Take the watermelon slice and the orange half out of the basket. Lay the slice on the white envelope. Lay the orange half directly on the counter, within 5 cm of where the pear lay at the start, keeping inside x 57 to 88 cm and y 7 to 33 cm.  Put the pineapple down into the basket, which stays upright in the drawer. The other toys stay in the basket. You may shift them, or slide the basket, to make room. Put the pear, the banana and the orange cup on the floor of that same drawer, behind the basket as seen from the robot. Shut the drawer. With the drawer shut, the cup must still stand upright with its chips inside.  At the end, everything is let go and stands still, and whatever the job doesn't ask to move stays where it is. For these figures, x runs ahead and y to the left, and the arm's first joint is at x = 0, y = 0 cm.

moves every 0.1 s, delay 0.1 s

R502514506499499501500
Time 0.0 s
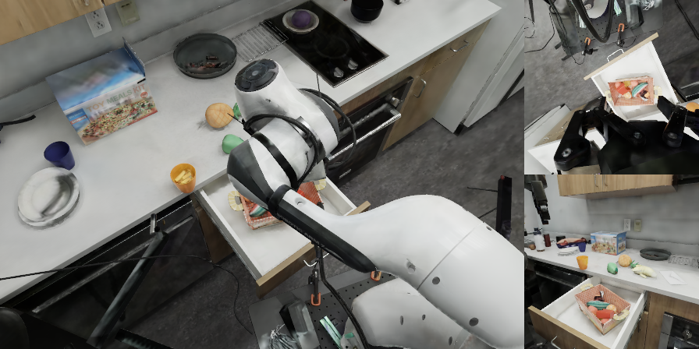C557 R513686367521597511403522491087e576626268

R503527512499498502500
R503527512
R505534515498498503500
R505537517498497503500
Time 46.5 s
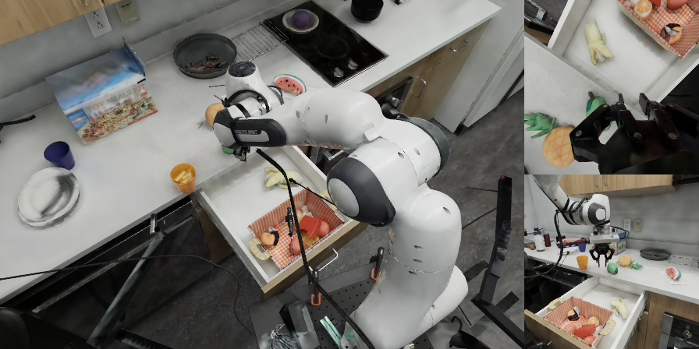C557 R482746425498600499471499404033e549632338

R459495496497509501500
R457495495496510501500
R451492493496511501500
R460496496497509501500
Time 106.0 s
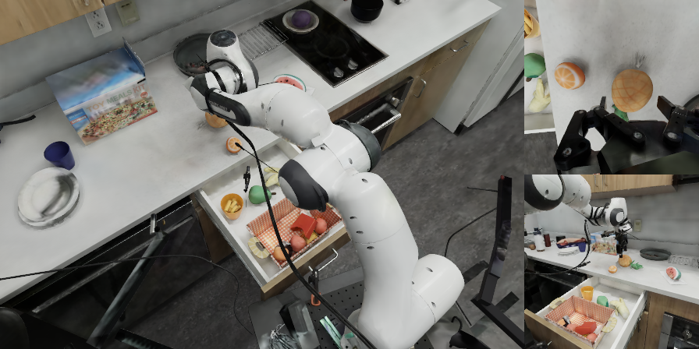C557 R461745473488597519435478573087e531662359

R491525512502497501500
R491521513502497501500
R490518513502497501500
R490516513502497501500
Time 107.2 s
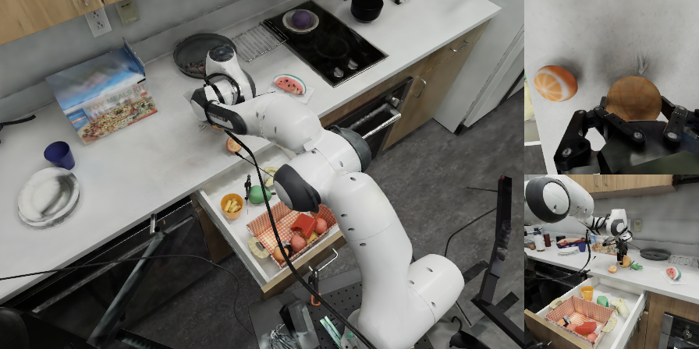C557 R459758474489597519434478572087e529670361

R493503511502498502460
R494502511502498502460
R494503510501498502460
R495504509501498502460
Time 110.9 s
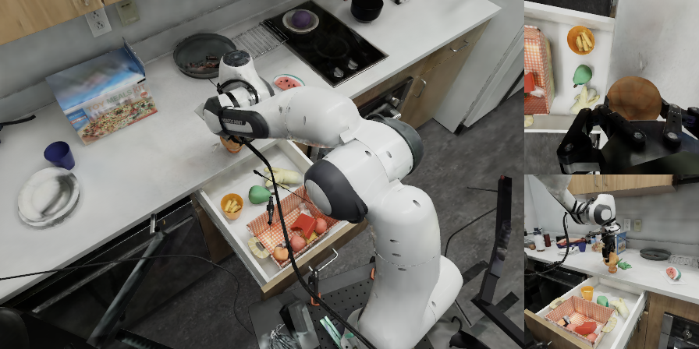C557 R474745441492599509430488570077e541638341

R535495457500501497490
R536495455500502497490
R538497452500502497490
R533495460501502497490
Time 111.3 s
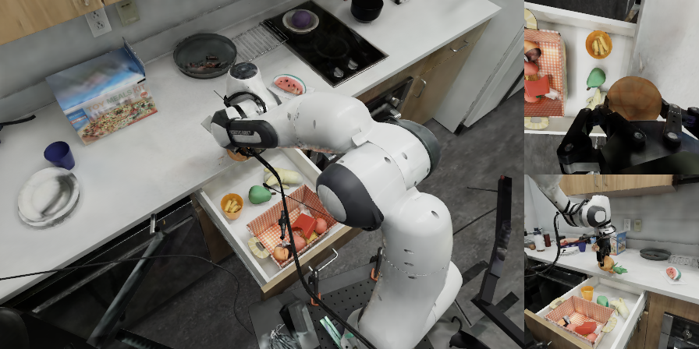C557 R480747430493600507429490570077e545632336

R533496458501502497490
R534496456500503497490
R536498452500503498490
R532496460500503498490
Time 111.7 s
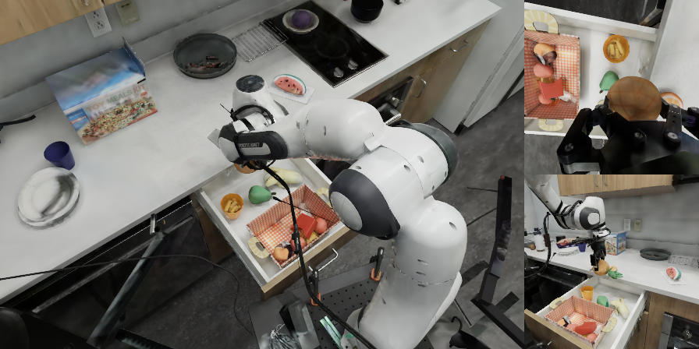C557 R486749420495600505428493569077e549628330

R533496459501503498490
R533496457500503498490
R535498452500503498490
R530496461501503498490
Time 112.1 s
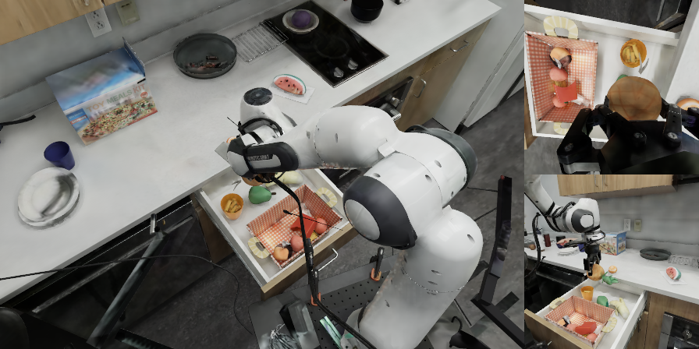C557 R492752410497600503428496569077e554625325

R530497459501503498490
R531498457501502498490
R533500453500502498490
R528497461
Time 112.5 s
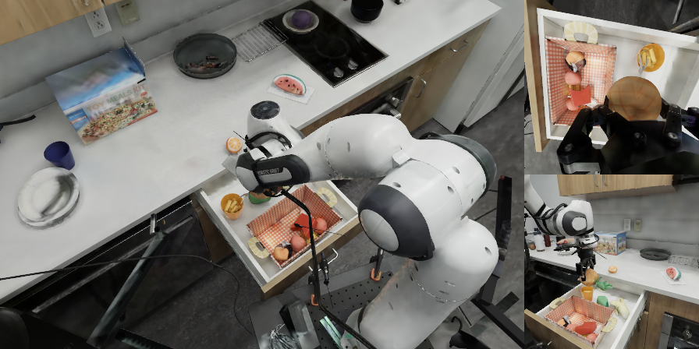C557 R498754400498600501428498569077e558623320

R527503462
R526509462501503499490
R527515460500503498490
R525524464
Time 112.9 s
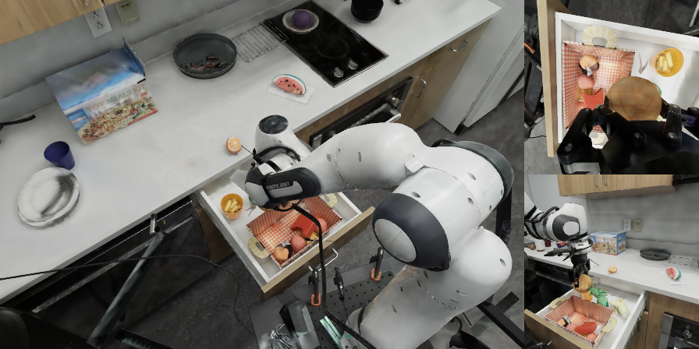C557 R503758391500600499428500569077e561621316

R521527471
R517527477
R512519484
R509517489
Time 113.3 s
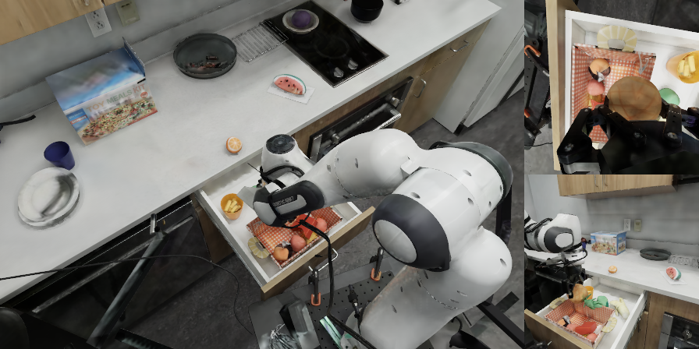C557 R508767383500600499428501569077e561621316

R506515492
R505514494
R505513494
R505511494
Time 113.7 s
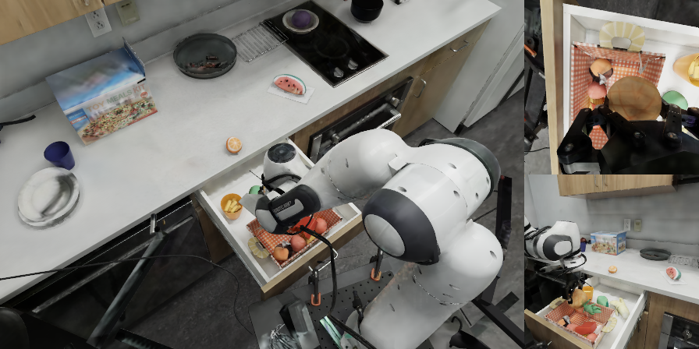C557 R509773382501600499428501569077e558623319

R504509494
R504507494
R504506493
R504506493
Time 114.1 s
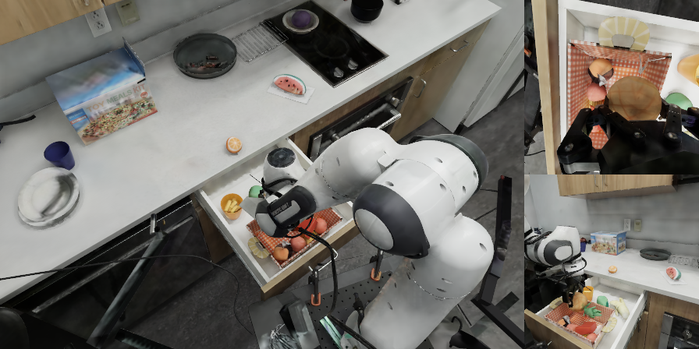C557 R509777382501600499427501569077e555624322

R504503493
R504500494
R503498494
R503496494501503501490
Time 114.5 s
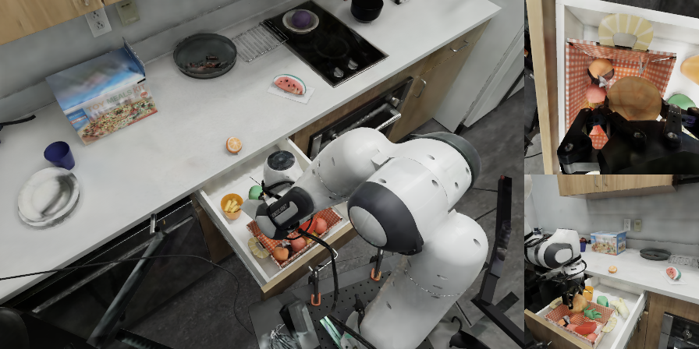C557 R509779382501600500427501569077e554625323

R503495494501503501490
R503495494
R503495494
R502494495
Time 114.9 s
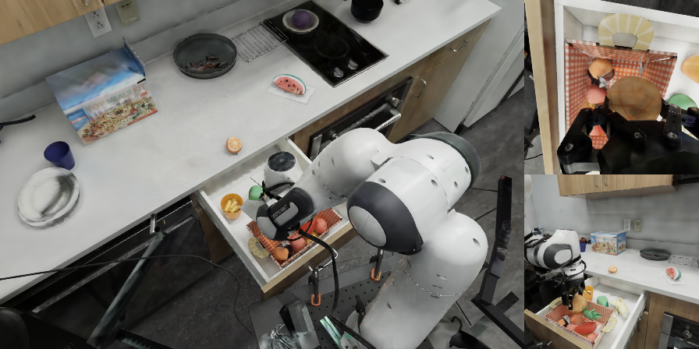C557 R510779381501600500428501570077e554625323

R502494497
R501495498
R501497499
hold
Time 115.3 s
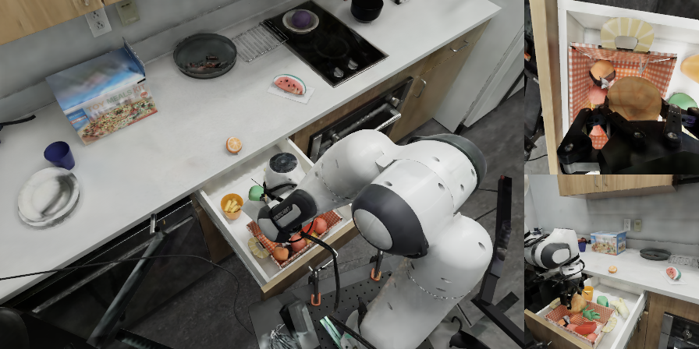C557 R510778380500600500429500571077e555624322

hold
R501501501
R501502501
R501501502
R501501502
R501501502
R500501501
R500501501
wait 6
R497511502
R494520504
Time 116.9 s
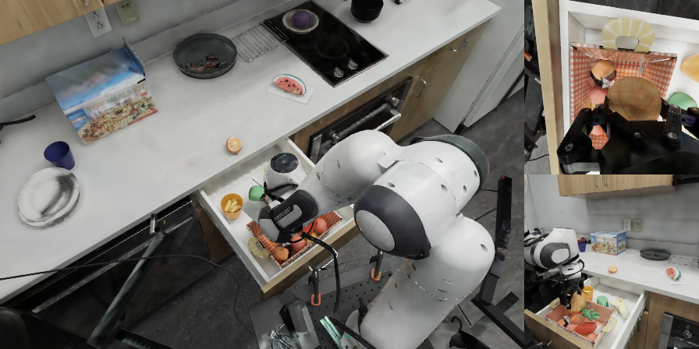C557 R510778380500600500429500571077e555624322

R493528504
R493531505
R493526504
R493522503
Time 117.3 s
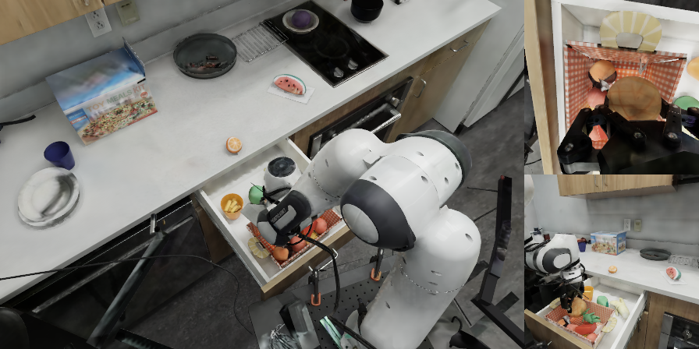C557 R510784380502600500429501570077e551626326

R493518501
R492515500
R493512499
R493510499
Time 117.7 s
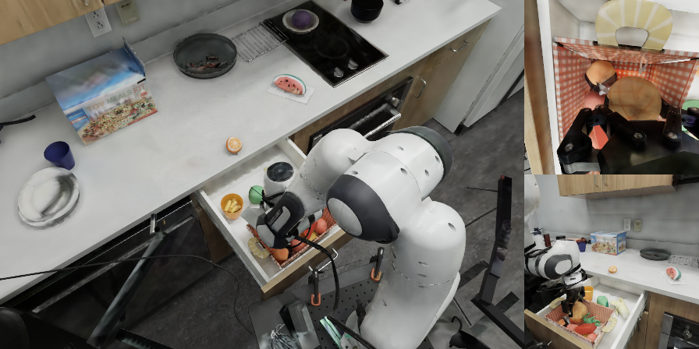C557 R510789380502600500429502571077e547629330

R494509498
R494509497
R494510496
R494508497
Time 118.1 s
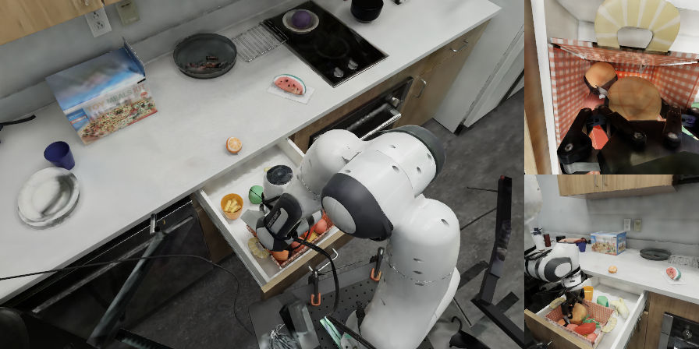C557 R510792380502600500429502571077e545630331

R495506498
R495503498
R495502499
R494501499
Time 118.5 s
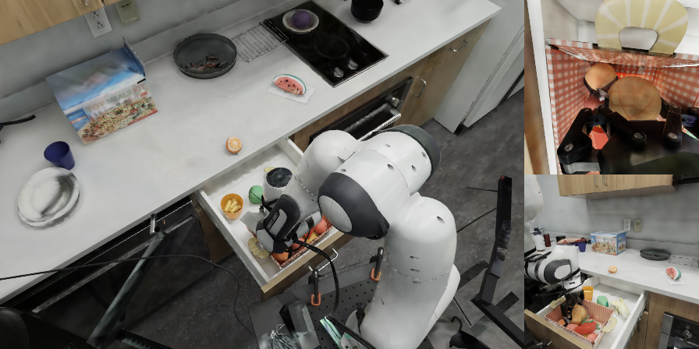C557 R510793379502600500429502571077e544631332

R494501499
R496501499
hold
hold
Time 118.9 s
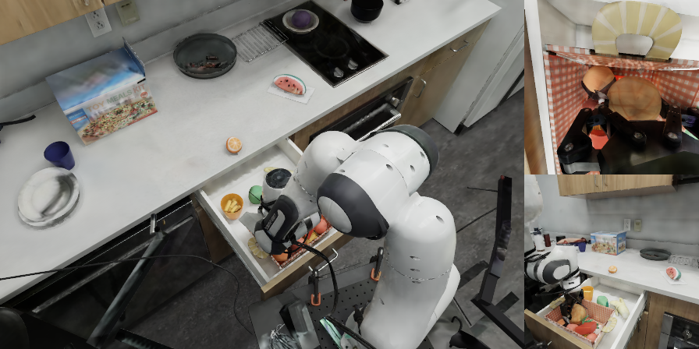C557 R508793379501600500430500571077e544632332

hold
hold
hold
hold
